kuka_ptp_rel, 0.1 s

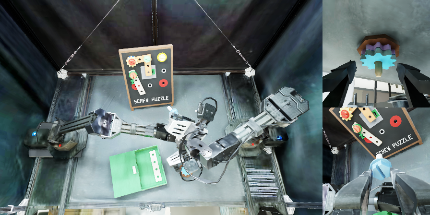R joints 30 2 -6 -62 100 135, -14 -74 350, 82 32 -48, -3 -81 -59, 23. L joints -5 52 -41 -32 65 69, -158 -142 37, -51 -21 -83, 42 -91 -2, 58. Camera -286 -20 962, 44 -1 -90, -1 -100 0

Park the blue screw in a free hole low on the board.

R: GRIP(0.0)
L: PTP_REL {A1 -0.61, A2 -1.32, A3 0.68, A4 2.04, A5 1.21, A6 -1.45}
L: GRIP(59.0)
